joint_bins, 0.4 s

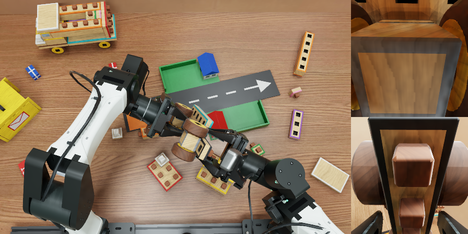R joints 33 47 14 40 -32 -23, 199 -18 278, 43 89 13, 77 -44 47, 53. L joints -18 102 77 -70 70 -57, 248 3 219, -31 -89 -35, 76 -45 46, 31. Camera 31 40 899, 34 -1 -94, -2 -100 0

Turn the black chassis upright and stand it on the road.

128 129 128 127 129 127 33 128 128 128 128 128 128 0
